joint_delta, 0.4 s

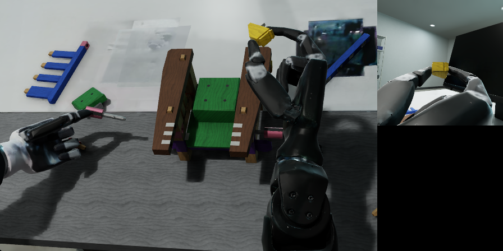R joints -13 5 5 -22 6 12 -14, 454 -109 270, 58 67 46, 72 -69 10, 21, tips 3 90 173, 5 135 184, -7 91 119, -28 92 121, -46 95 119. L joints -24 47 -29 -14 -94 26 43, 464 192 105, 55 -82 18, 65 28 -71, 14, tips 14 107 163, 16 148 169, 22 103 108, 41 105 108, 58 110 105. Camera -27 -184 720, 58 25 -77, 16 -97 -19

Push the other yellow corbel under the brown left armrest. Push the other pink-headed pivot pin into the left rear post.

R496484514501508490489479t500500500 L442518445498280464603486t500500500
